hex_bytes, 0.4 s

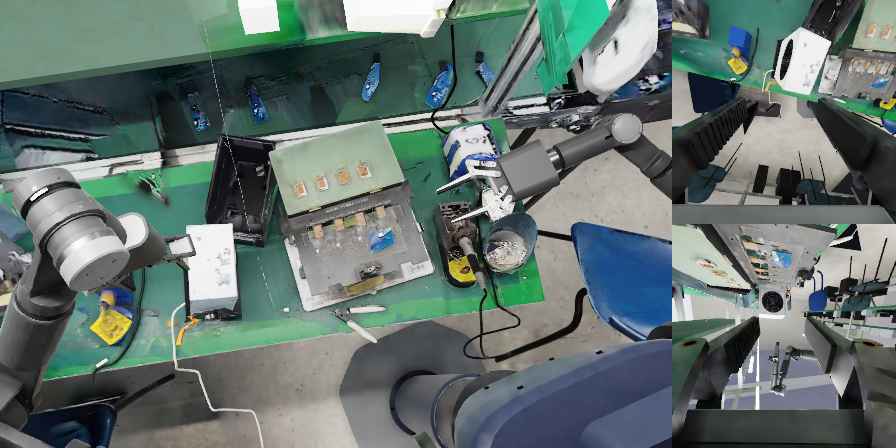R 206 991 303, -91 21 -36, 38 6 -92, 52. L -260 823 145, 1 100 -4, 93 1 38, 74. Camera 1226, 0 97 26, 100 0 0

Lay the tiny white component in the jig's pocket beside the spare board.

6788634287F46EC77F46980080080080080080002B
